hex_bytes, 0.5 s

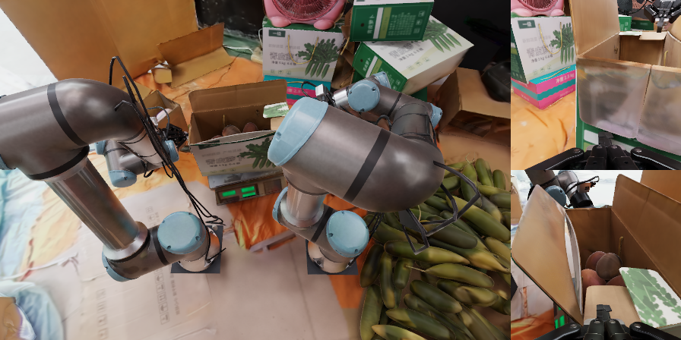R 103 754 591, -81 59 3, 4 0 100, 0. L -265 846 608, 81 44 39, 43 0 -90, 0. Camera 1128, -2 88 47, 100 2 0

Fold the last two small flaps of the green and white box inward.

800800800800800800FF980C7C5775800800800FF8
